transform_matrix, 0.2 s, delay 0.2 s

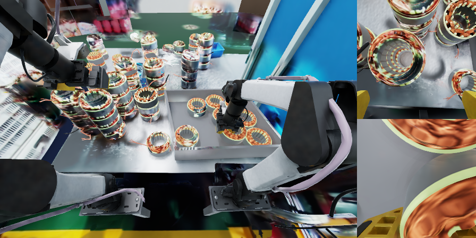R 256 -222 73, 0 0 -100, -10 -100 0, 27. L 268 276 319, 47 0 -89, 2 -100 1, 94. Camera -75 1 567, 64 -2 -77, -2 -100 1
right matrix: 0.995 -0.096 -0.003 0.256 -0.096 -0.995 0.001 -0.222 -0.003 -0.001 -1.000 0.073; gripper: 0.027
left matrix: 0.885 0.018 0.465 0.268 0.022 -1.000 -0.003 0.276 0.465 0.012 -0.885 0.319; gripper: 0.094

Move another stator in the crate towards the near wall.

right matrix: 0.999 -0.036 -0.036 0.270 -0.036 -0.999 0.005 -0.239 -0.036 -0.003 -0.999 0.031; gripper: 0.000
left matrix: 0.884 0.018 0.466 0.268 0.021 -1.000 -0.003 0.276 0.466 0.012 -0.885 0.320
